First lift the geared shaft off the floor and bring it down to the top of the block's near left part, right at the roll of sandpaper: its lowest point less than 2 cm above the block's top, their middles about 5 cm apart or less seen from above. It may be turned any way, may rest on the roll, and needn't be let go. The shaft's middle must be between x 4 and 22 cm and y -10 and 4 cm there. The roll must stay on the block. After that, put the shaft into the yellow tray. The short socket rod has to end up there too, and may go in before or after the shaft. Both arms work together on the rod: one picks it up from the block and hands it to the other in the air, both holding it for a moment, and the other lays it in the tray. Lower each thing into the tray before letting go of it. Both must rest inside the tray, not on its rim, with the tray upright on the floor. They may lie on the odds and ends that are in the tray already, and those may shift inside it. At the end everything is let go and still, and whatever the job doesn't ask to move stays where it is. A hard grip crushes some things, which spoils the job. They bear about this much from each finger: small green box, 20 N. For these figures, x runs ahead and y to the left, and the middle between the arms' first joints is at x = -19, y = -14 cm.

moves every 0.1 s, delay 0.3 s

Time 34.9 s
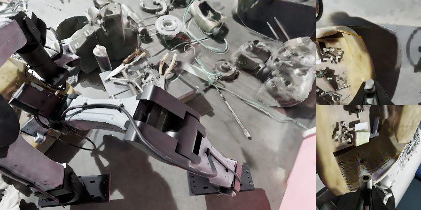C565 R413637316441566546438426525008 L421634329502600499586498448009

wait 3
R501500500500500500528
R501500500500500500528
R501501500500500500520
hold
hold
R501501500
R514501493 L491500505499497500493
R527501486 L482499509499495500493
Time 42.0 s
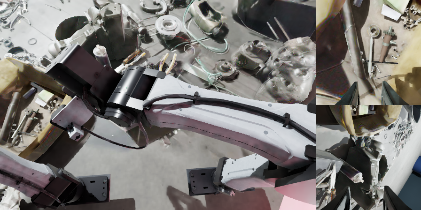C565 R453601310440566546438426525036 L361633315504599515600498491026

done
